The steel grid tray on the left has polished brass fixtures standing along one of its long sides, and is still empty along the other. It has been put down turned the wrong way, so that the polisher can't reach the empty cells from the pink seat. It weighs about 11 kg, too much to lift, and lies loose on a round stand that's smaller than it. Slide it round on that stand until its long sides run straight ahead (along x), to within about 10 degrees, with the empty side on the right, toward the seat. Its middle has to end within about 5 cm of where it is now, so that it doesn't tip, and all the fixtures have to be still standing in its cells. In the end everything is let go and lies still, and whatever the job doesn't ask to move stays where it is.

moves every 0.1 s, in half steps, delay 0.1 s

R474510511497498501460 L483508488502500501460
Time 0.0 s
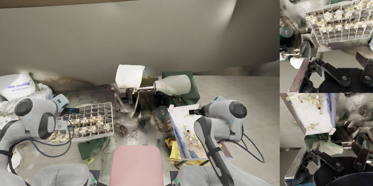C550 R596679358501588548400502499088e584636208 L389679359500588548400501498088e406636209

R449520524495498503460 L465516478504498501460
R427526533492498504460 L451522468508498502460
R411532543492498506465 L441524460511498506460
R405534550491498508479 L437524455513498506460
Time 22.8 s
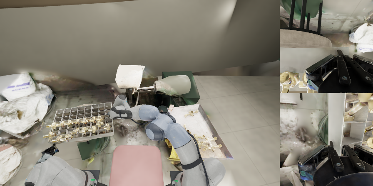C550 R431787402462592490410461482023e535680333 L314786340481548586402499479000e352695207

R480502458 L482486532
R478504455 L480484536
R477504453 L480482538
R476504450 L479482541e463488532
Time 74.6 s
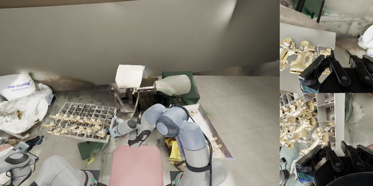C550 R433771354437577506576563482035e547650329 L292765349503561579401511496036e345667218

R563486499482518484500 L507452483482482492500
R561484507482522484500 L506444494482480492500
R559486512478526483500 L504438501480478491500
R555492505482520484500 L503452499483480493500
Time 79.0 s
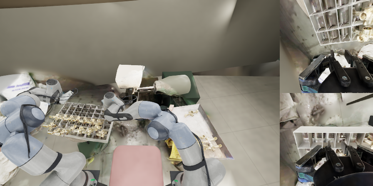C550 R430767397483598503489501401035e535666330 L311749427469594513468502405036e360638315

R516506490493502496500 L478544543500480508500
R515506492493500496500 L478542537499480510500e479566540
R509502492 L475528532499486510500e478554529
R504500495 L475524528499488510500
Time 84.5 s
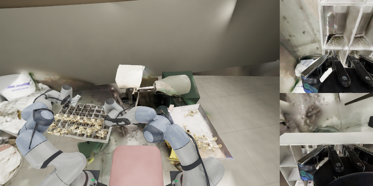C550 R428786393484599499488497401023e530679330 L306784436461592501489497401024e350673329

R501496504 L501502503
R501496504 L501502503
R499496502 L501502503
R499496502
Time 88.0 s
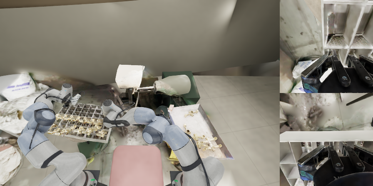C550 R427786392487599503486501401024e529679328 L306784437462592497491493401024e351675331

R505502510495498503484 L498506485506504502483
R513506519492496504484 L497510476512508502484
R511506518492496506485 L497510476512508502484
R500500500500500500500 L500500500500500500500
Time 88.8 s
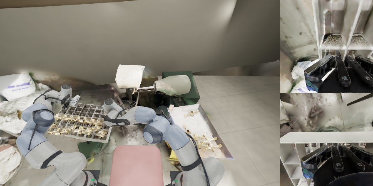C550 R429785395486599503487501401008e530679329 L305786435462593497491493401008e349676330

L506490500
L506490500
L506490500
R490496491 L509482511502502501500
R483492480497500501500 L513474525506502500500
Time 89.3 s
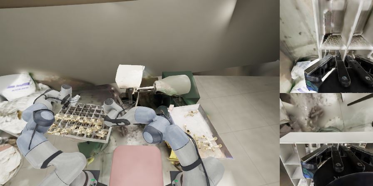C550 R429785395486599503487501401008e529679329 L305786435462592496491492401008e350676330

R476488469 L515468538508504500500
R472484464495500503500 L518460550513506500500
R470484457493500502500 L521456561515506500500
R464480449491500503500 L521450572518508502500
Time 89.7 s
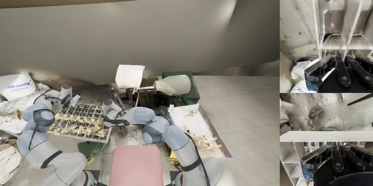C550 R428785394487599504487502401008e529679328 L305786435462592496491492401008e350676330

R461480444491500503506 L524448577518508502506
R458478441491500503506 L525446581518508502506
R455478436491498503509 L525444586518508502509
R459478437492498504500 L524446583518506502500
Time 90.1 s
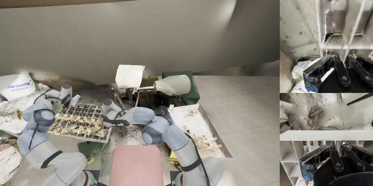C550 R427785393486599503487502401014e529679328 L305785436462592497491492401014e350676330

R458480434492498504506 L524446585519506500506
R458480434492500504500 L521444586519506500500
R457480430492498504506 L522442591521506500506
R457480430492498504500 L522442591521506500500
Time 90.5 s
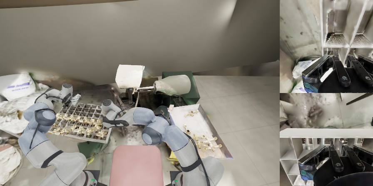C550 R426784392487599504487502401020e528678327 L306784437462592497490492401020e351677331

R500500500500500500500 L500500500500500500500
R500500500 L500500500
L499504491
L499504491
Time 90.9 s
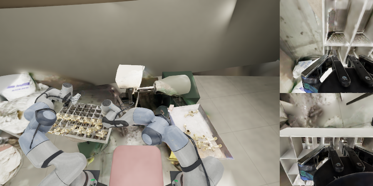C550 R426784392487599504486502401023e528678327 L306784438462592496491492401023e351677332

L499504491
R504504501497500501494 L498506487502502501494
R509508505497500501494 L499508483502502501494
R515510507497500501489 L500508481504504501489
R517514505496500501495 L502504482506504500494e482474478
R516516501495500503492 L502504480506506502492
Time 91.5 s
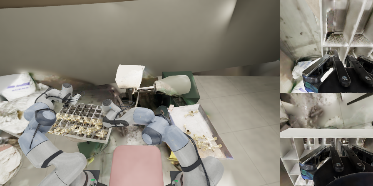C550 R427784393487599504486502401014e528678327 L306785437462593496491492401015e351677331

R517518499495498503500 L503500484508506502500
R505512483492498504500 L505490497507506504500
R491506468492498504500 L506482514509506505500
R480500456492498504500 L507474525509506505500
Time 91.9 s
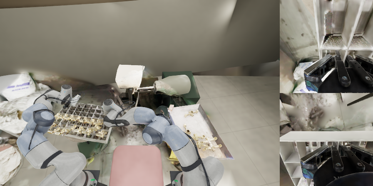C550 R428785394487599504485502401009e529678328 L306786436464593499489494401009e349677330

R474494448492498504500 L509470538511506506500
R473492445492498504500 L510468547513506504500
R469490438492498506500 L512464556515508505500
R467490433492498506505 L513464559515508505505
R465488430492498506505 L514462563515508505505
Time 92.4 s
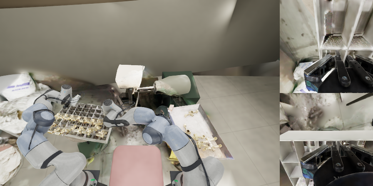C550 R428785393487599503485501401009e529678328 L306786436464593499489494401010e349677330

R464488428492498506507 L514462567515508505507
R464486428492498506500 L513462565515506505500
R463486425492498504500 L514462567515506505500
R461486425492498504500 L514460569515508505500
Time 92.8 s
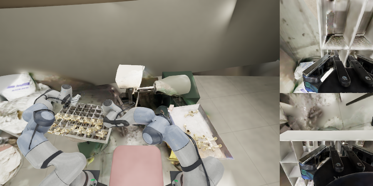C550 R427785392487599503485501401017e529677328 L306786437464593499489495401016e350677330

R460484420492498504500 L515460572515508505505
R457484417492498504500 L516458576515508505505
R456482415492498506507 L517458581515506505507
R500500500500500500507 L500500500500500500500
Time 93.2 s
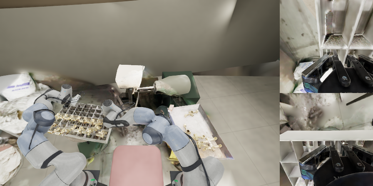C550 R427785392487599504485502401017e529677327 L306786437463593498488494401021e350677330

R500500500500500500506 L500500500
R503500505 L500508487
R503500505 L500508487
L500508487
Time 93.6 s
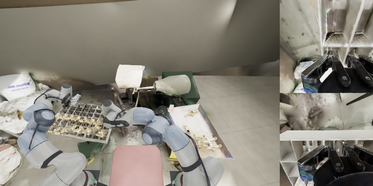C550 R427785392487599504484502401023e528677327 L306785438463593498488494401023e350677331

L500508487
L500508487
L502508488
L500504492
L502500494
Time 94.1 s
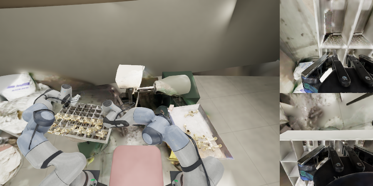C550 R427785392487599504484502401023e528677327 L306786436464593498488493401023e350677330

L501496498
L500492500
L499492502
L498492499
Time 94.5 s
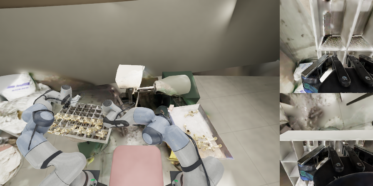C550 R427785392487599504484502401023e528677327 L306787436464593498488494401023e349677330

L498492499
L498492499
L498492499
L501496498
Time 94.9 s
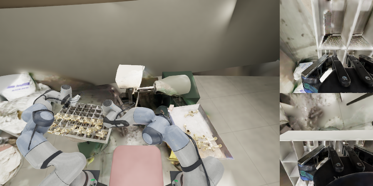C550 R427785392487599504484502401023e528677327 L306786436464593499488494401023e349677330

hold
hold
hold
L496500499
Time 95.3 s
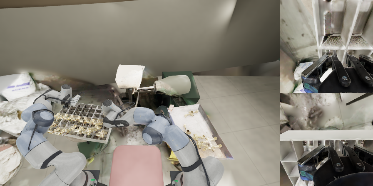C550 R427784392487599504484502401023e529677327 L306786436464593499488494401023e349676330

L496500499
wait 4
R501500503 L499496497
R502498507 L500494494
R504486508 L505482491
R505476506 L511472491
R505462504 L518458491
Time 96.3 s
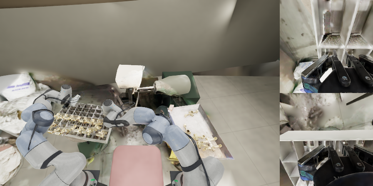C550 R428784393486599504484502401023e529677328 L306784436463593499488494401023e349674329

R508448502 L521448492
R511438499 L526442491
R516432497 L530440491
R520440496499490496507 L529454488505486491507
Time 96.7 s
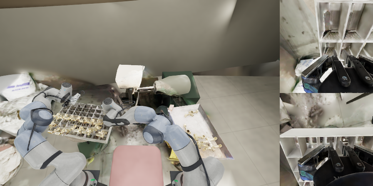C550 R427780394485599504484502401023e530675328 L307778436461592499488494401023e350670329

R527452494500482494507 L526470483511472487507
R531462495500476494540 L524484483514460481540
R530468497500474494540 L522492482517456480540
R532472499500474494540 L522494484517454478540
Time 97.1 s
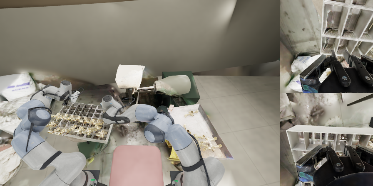C550 R428773395486599503494502400044e531672328 L309772435463593499504500400042e350665327

R532472499500474492540 L524494484517452478534
R533472502500474492532 L525490487517452478522
R532472504502474492520 L524488489517452480510
R532474506502472494508 L524488489517452480500
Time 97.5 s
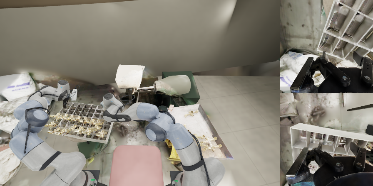C550 R431771396487599501505501400084e533671329 L310771433468595498526507404076e349664325

R533478508502472494500 L526488489517452480500e479492474
R535484509502472492500 L526488489517452480500
R534488511502472492500 L527490488515452480500
R532494510502472492500 L526492485515452480500
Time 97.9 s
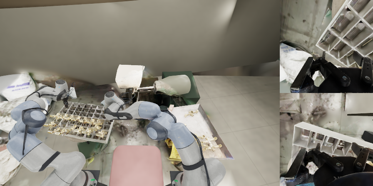C550 R434770397488599499519501402088e534670331 L312769432473596499549513414076e348663323

R530498512504472493500 L526492485513452479500
R524496510504482493500 L528492486513452479500
R517496507504488495500 L529490488513452479500
R511496504504494495500 L528492490513452479500
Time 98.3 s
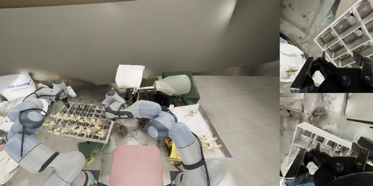C550 R437770399489599497530500405088e536670331 L313769430478598499569515429076e347661321

R508496502504496495500 L528492490513452479500
R508496502506498495500 L528494490512450481500
R509496505506498495500 L528496492512450481500
R507496504504498495500 L528498492512450481500
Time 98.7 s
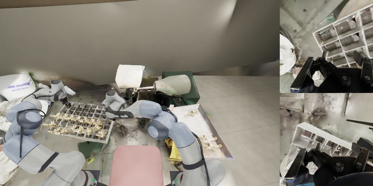C550 R438770399490599497531500405088e536670332 L315769428484599498586513450076e346660320

R506496502 L527500494513452479500
R504496501 L525502493511452478500e504480493
R502494501 L523502495510450480500e536458511
R502494501 L514500496509464486500
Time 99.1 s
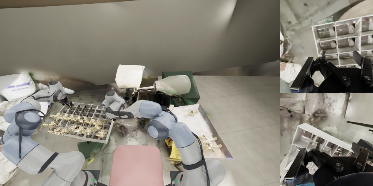C550 R438770399492600498533501405088e536670331 L318770426492600499596507474076e346659319

R500494500 L506492500506480495500
L511486506505490497500
L514490509504494495500
L510496509504496495500
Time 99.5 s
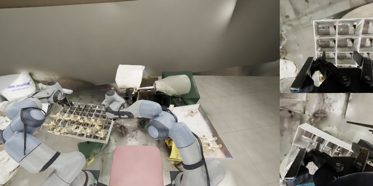C550 R438770399492600498533501405088e536669331 L318769425494600500598506484076e350655320

L508500507504496495500
L506502508504498495500
L505500506
L503500505
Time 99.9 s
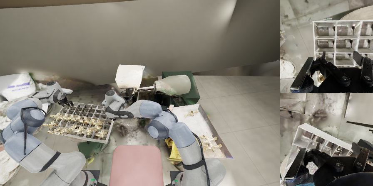C550 R438770399492600498532501405088e536669331 L319769426496600501599504486076e350654320

L501500503
L501500503
hold
hold
hold
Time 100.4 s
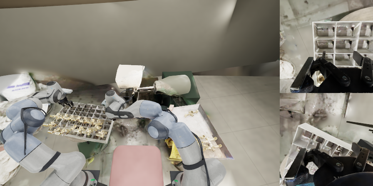C550 R438770399492600498532501405088e536669331 L320769426496600501599504486076e350654320

hold
hold
R499510504 L495506503500502500500
R495516503502500501500 L492512506500506500500
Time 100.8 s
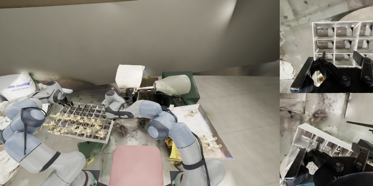C550 R438770399492600498532501405088e536669331 L320769426496600501599504485076e350654320

R491524503 L490518512500508500500
R486528504 L486522517500508500500e509520524
R484544503 L488536519e508528528
R482558505 L490550520
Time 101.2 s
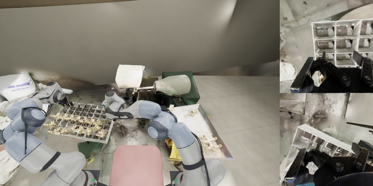C550 R439771399493600499532501405088e535670331 L319770426496600501598504482076e350655321

R481566509503502505500 L495556517
R478566510502502507500 L496558518
R477562512502502507500 L493556517
R477554512502502507500 L491552516
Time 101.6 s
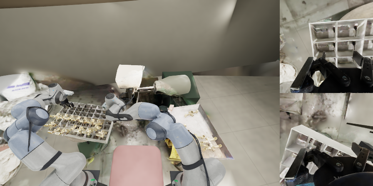C550 R439778398494600499532500405088e534674331 L319777426496600501598504481076e351657323

R479538512502502507500 L489538515
R479538512502500507500 L489532515
R482542509502500507500 L489528515
R486540510502500507500 L489524513
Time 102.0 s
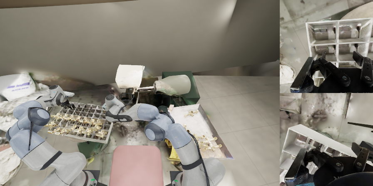C550 R437782398494600499532501405088e533677331 L319781426497600501598503481076e350661325

R486534506500508506500 L489520515501508503500
R487526502501514504500 L489516515501516503500
R486520498501520504500 L487514515499522502500
R487518494499522504500 L487514515499524504500
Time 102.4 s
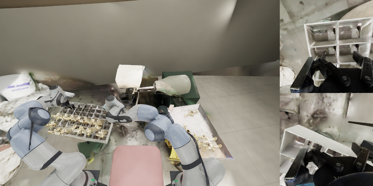C550 R437784398493600499528501404088e532679331 L318783427497600501597503477076e350662325

R488518492499522504500 L487514515499522504500
R491518489499520504500 L488516513499522504500
R493518489497518503500 L486516510499518504500
R495516488497516503500 L487514508499516504500
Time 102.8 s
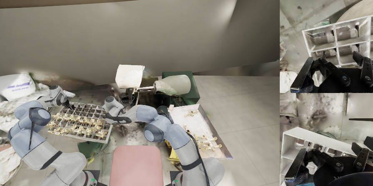C550 R435785397493600501517502402088e531679330 L318783428498600502594503465076e350662325

R497516489496512505500 L486514506499512504500
R499516489496510505500 L486514506499510504500
R499516489496508505500 L484514503499508504500
R499516489496508505500 L484514503499506504500
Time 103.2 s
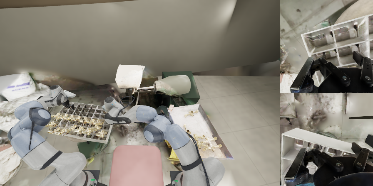C550 R435785397493600501515502401088e531679330 L319783428498600502592503461076e350663326

R499516489496508505500 L484514503
R499516489496508505500 L484514503
R499516489496508505500 L487514502
R499516489496508505500 L489512503
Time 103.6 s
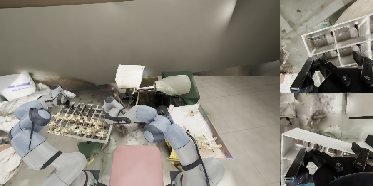C550 R435785397493600501515502401088e531679330 L318783429497600502591504460076e350663326

R499514489497508503500 L489512501
R499514489495508503500 L491510501
R499514489495508503500 L491510501
R499514489495508503500 L491510501
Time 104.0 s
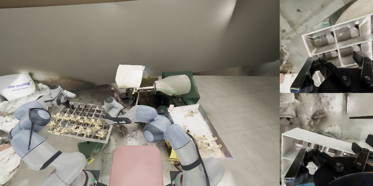C550 R435785397493600502515503401088e531678330 L318783429497600501591504460076e349664325

R499514489495508503500 L491510501
R499514489495508503500 L494508500
R499514489495508503500 L497506501
R499514489495508503500
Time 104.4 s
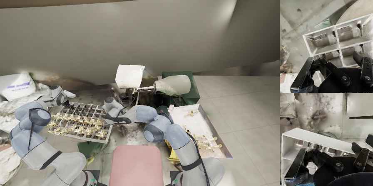C550 R435785397493600502515503401088e531678330 L317784429496600501591504460076e349665326

R499514489495508503500
R499514489495508503500
R499514489495508503500
R496510486495508503500 L505498510502506501500
R493506483495506503500 L507496519504512499500
R488508473491510503500 L511494531508518500500
R483510461487514502500 L514492542510522501500
R480510452484516503500 L517490552513526500500
R474512442482518505500 L521488559515528500500
R472514437482518505500 L523486566516530501500
R470514430480518504500 L526486571516530501500e496526507
R468514427480520504500 L527486574516530501500e498526508
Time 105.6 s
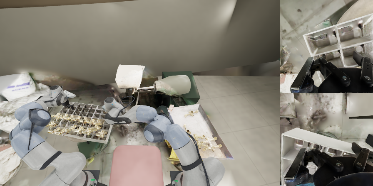C550 R435785397493600501514502401088e531678330 L316785429496600502591504459076e349666325

R500500500500500500500 L500500500500500500500
L500500500
L496498492
L496498492
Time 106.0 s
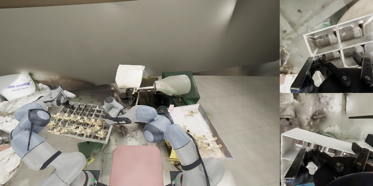C550 R435785397493600501514502401088e531678330 L316785429496600502591504459076e348667325

L496498492
R494500492497506501500 L500496500500508500500
R491502482495512503500 L504494508501516503500
R487502475493516502500 L510492516503522503500
R482502465489522503500 L514490523505528504500
R475504446486522504500 L520488542508530502500
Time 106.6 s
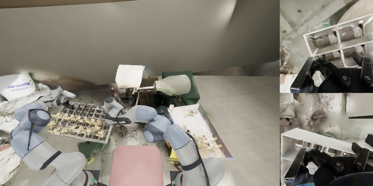C550 R435785397493600501514502401088e531678330 L316785429496600502591504459076e348667325

R467506427484524503500 L527484561512532502500e501516509
R464506415482526505500 L535484570514534502500e503520511
R500500500500500500500 L500500500500500500500
R500500500 L500500500
